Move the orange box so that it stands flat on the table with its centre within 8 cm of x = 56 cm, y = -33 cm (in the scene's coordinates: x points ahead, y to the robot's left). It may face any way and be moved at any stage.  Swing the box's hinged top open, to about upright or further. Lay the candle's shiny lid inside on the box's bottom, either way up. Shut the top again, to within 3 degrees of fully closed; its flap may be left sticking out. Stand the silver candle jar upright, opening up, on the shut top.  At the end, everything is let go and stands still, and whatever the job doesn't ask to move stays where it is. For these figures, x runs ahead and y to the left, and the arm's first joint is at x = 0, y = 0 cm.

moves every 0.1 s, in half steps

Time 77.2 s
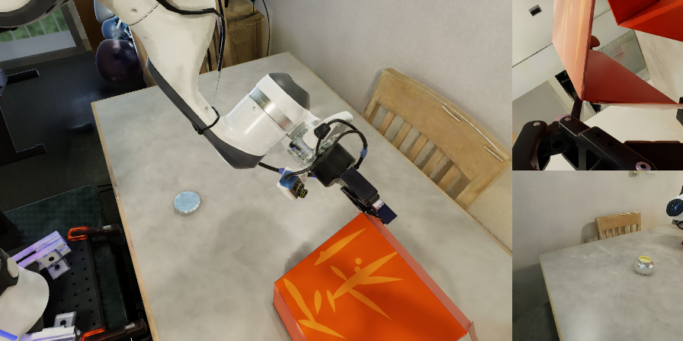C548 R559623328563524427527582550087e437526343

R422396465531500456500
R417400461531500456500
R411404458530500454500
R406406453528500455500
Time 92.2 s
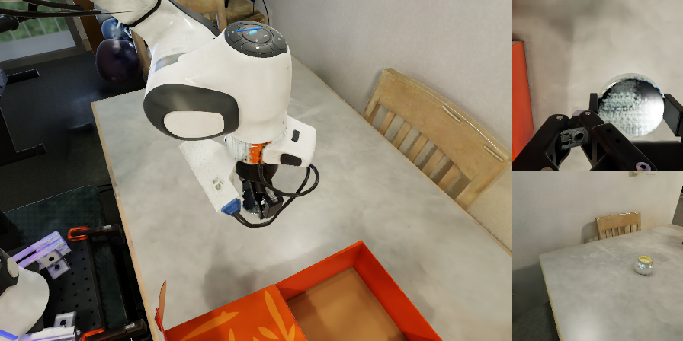C548 R504633344500600508452493587062e408501323

R672492386479494500490
R659502374483494502490
R643512361488494502490e617576555
R631520356490494503490e622576527
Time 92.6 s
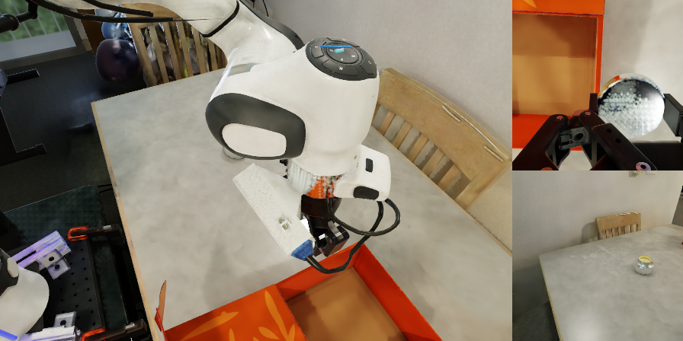C548 R525631323502600503451499587062e420509334

R619532362491496505490
R610542372494496506490
R587578416495496507490
R565612456495494507490
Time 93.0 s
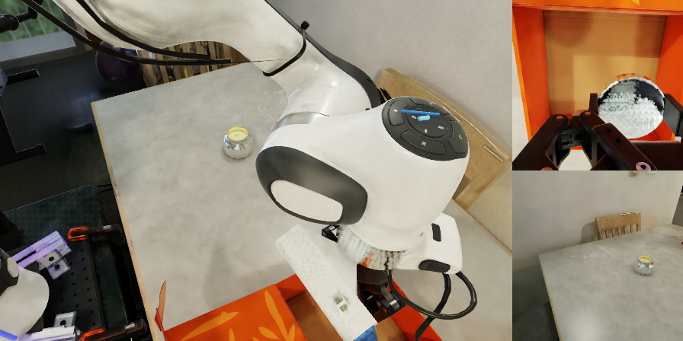C548 R538634301503600502451499587062e434517332

R541640491495494507490
R529656511495494507490e582594521
R526650513495496503490e573588517
R525640512496496500490
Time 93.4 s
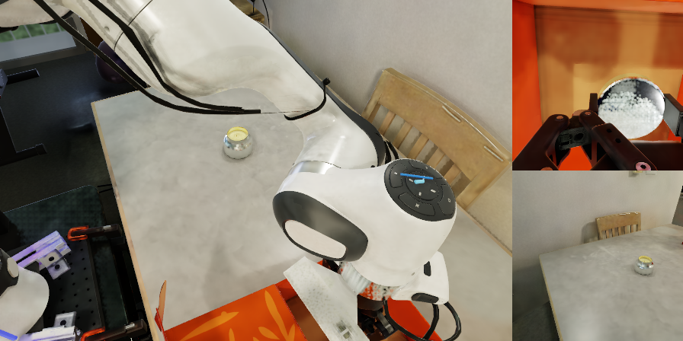C548 R540653301500600501450499587062e443526334

R522612506
R522588506
R522568506
R523558508
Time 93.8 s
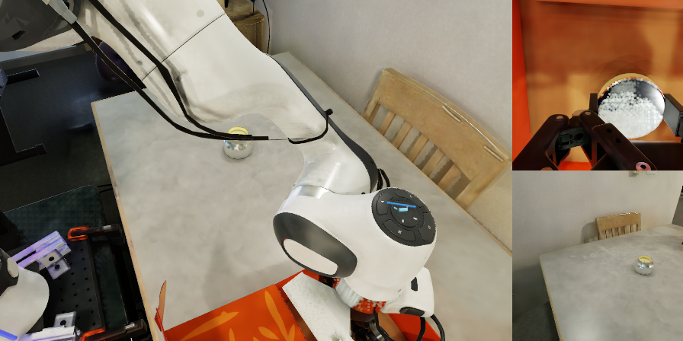C548 R540663301500600501450499587062e448532335

R521546509
R518538508
R516532509
R515530510
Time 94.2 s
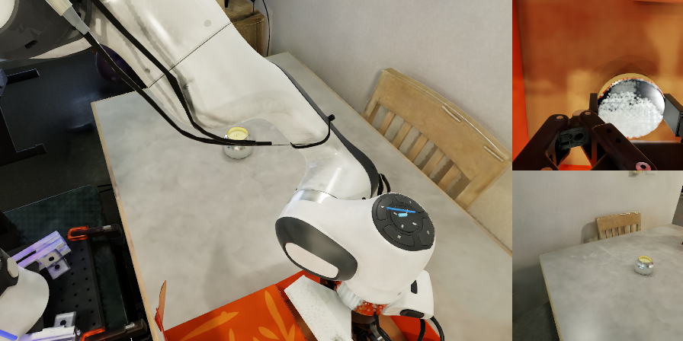C548 R541666301500600501450499586062e449534335

R511526508
R509520504
R504512500
hold
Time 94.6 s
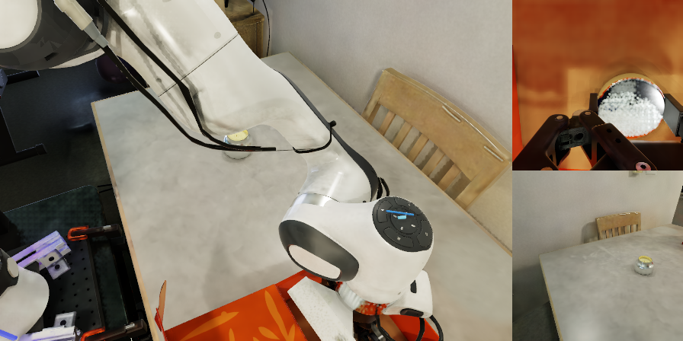C548 R543669302500600500449500586062e451537335

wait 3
R496498502
R496498502
R496498502
R496498502
R496498502
R496498502
R496498502
R496498502
R496498502
R496498502
R496498502
R496498502
R496498502
R496498502
R496498502501500502515
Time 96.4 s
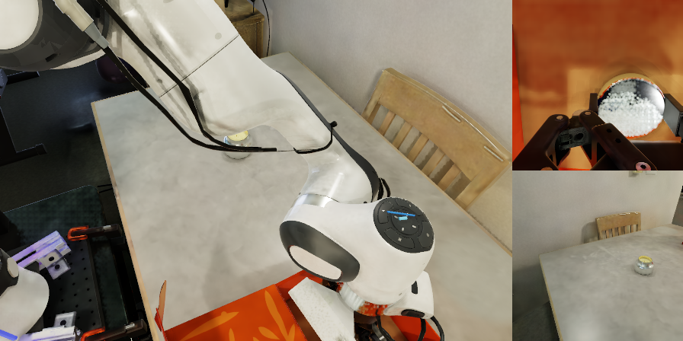C548 R543669301500600500449500586062e451537335

R496498502501500502515
R496498502501500502515
R496498502501500502510
R497498499
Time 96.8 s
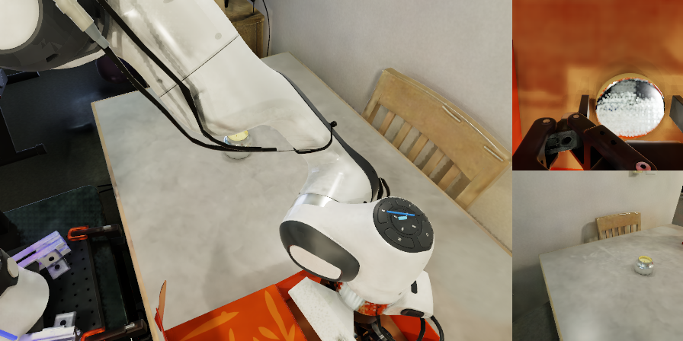C548 R543669302500600500449500586078e451537335

R497496499
R497496499
R497496499
hold
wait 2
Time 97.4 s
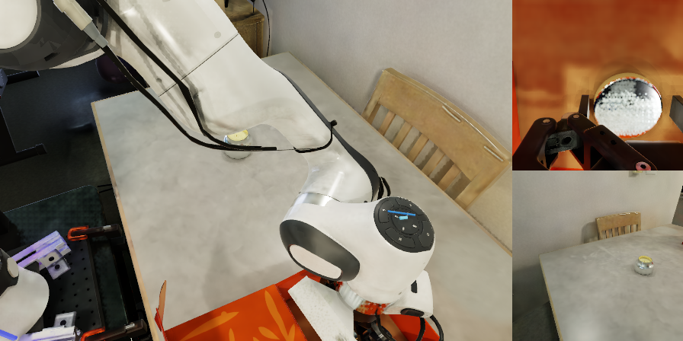C548 R542669302500600501449499586078e451536335

R500498496
R500500496
R500470496
R501442497
R500392500
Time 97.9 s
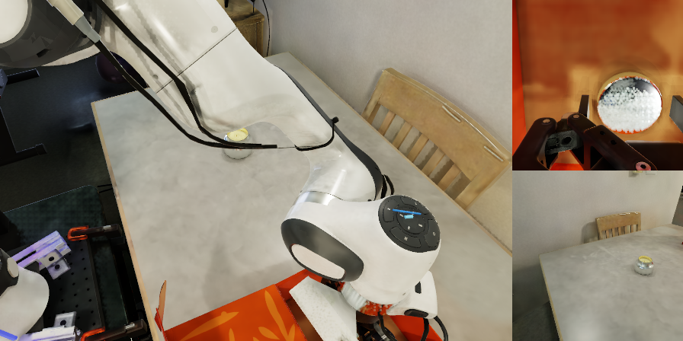C548 R543665301499600501448499586078e449534334

R499354503
R486330517496502500500
R473324530495502498500
R435364565472486495500e374394516
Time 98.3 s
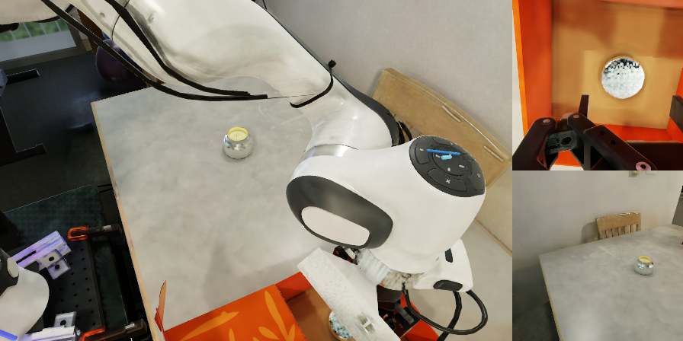C548 R543641301499600498446502584078e439523334

R401406595451472490500e352402538
R373450622436460487500
R370476633435456481500
R402492604453466480500
